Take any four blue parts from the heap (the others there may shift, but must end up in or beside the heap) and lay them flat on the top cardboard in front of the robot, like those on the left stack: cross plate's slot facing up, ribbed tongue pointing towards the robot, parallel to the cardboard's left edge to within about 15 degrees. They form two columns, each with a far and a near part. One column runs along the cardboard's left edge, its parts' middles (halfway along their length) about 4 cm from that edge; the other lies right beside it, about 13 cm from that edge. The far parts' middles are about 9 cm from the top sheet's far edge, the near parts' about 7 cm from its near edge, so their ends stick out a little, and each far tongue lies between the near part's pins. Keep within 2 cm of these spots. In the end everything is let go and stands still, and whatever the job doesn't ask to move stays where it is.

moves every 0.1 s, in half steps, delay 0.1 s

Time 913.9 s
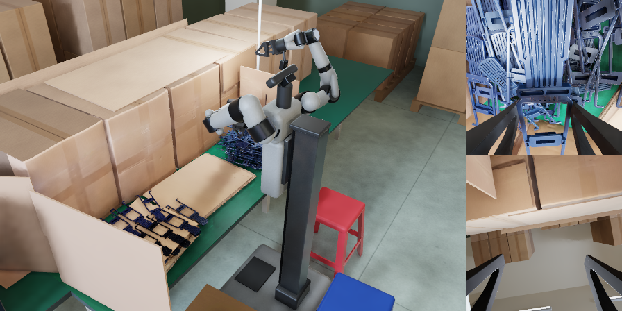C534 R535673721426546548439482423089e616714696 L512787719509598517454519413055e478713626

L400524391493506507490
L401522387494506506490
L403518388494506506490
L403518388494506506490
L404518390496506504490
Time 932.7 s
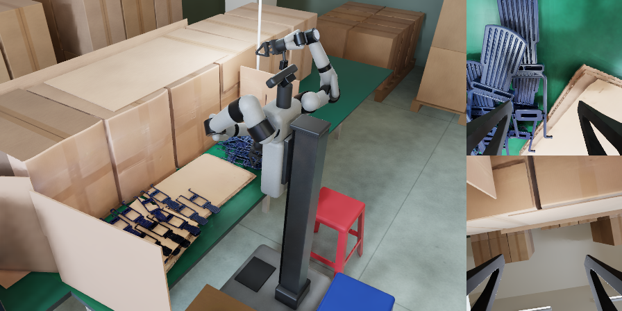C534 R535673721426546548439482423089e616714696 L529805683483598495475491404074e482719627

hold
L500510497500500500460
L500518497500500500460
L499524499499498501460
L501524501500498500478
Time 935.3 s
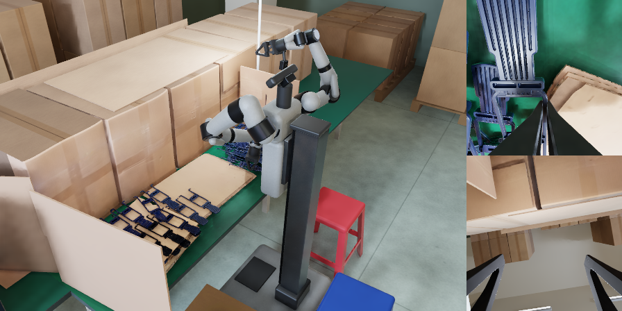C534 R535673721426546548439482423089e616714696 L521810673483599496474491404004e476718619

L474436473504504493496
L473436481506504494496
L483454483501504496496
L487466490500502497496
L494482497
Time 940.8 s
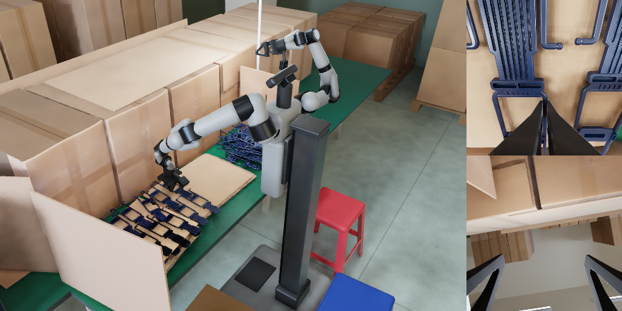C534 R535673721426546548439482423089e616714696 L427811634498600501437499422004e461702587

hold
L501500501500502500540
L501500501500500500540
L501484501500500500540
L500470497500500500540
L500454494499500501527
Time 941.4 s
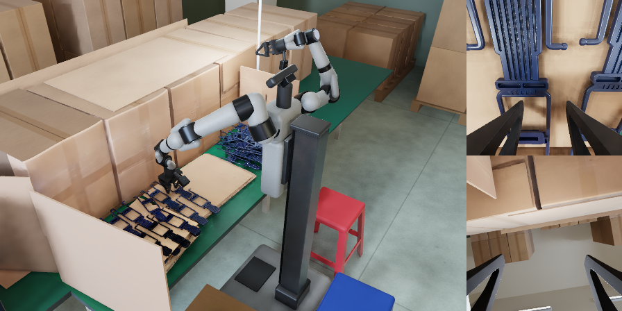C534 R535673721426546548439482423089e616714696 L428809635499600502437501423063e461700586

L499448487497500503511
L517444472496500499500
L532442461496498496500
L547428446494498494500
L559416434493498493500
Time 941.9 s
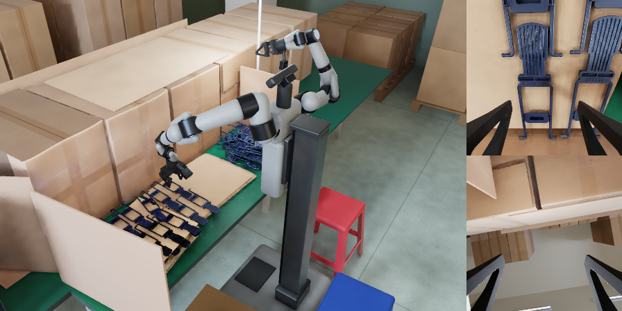C534 R535673721426546548439482423089e616714696 L434797631501600501436502423073e462690579

L555418439494498494500
L543426444494498497500
L537446455494498497500
L529460466497498497500
L519474476
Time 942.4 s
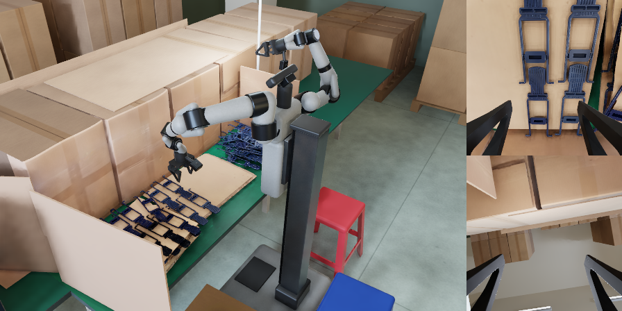C534 R535673721426546548439482423089e616714696 L447780620507600497437502423073e469675566

L514482478496500499500
L509492486
L504498490
L503500492
L504500493
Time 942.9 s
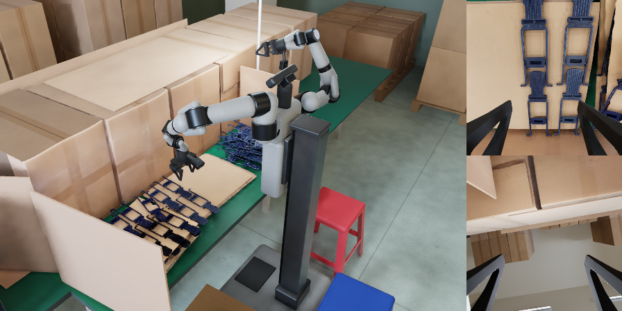C534 R535673721426546548439482423089e616714696 L449777618507600497436502423073e471673564

L503500492
L503500492
L503500494
hold
hold
hold
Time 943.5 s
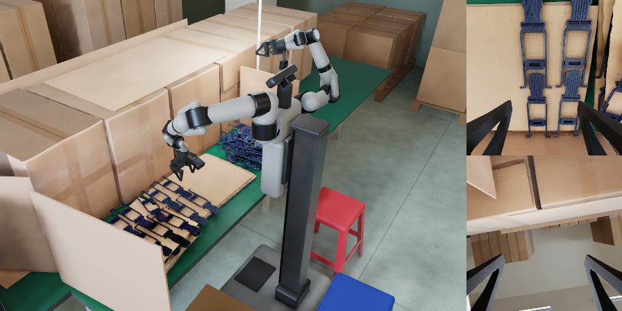C534 R535673721426546548439482423089e616714696 L449777617507600496437501423073e471672564

hold
hold
hold
hold
hold
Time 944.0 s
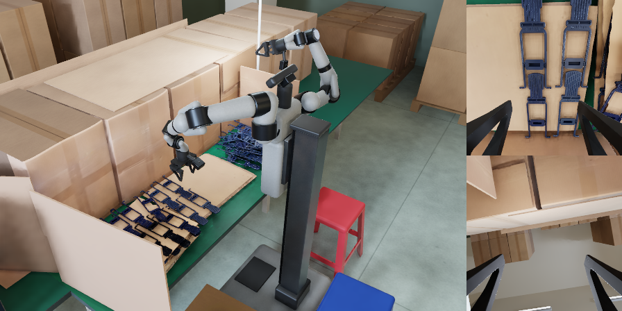C534 R535673721426546548439482423089e616714696 L449777617507600496437501423073e471672564

hold
hold
hold
hold
hold
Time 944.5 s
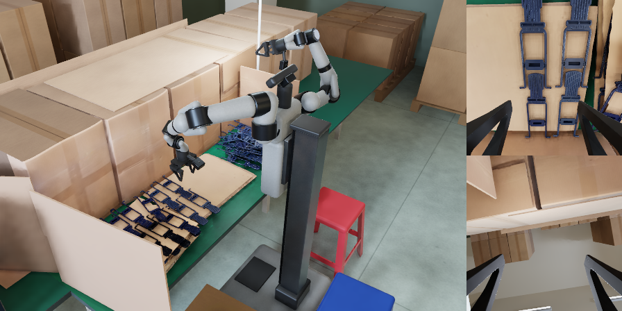C534 R535673721426546548439482423089e616714696 L449777617507600496437501423073e471672564

done
